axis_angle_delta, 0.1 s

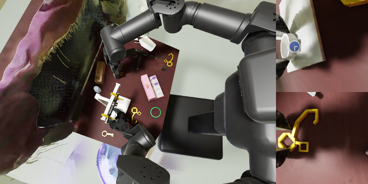R 550 -190 16, 12 6 -99, -53 85 -1, 35. L 522 65 26, 59 -32 -74, 49 87 1, 48. Camera 348 126 859, 4 -25 -97, -99 -17 0

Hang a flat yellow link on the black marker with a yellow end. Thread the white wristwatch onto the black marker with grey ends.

right position: -0.2 0.0 0.4; rotation: -0.56 0.83 0.05 0.2; gripper: 0.0
left position: -0.2 0.0 0.3; rotation: 0.50 0.86 -0.05 0.1; gripper: 0.5
